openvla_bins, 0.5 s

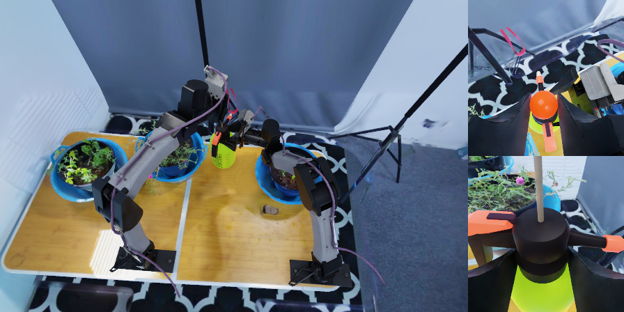R -42 -85 990, -96 -27 10, 28 -81 51, 59. L -41 -165 869, 48 -46 74, 85 45 -27, 32. Camera 993, 1 -52 -85

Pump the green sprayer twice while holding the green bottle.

128 128 128 128 128 128 136 129 110 100 127 128 128 56
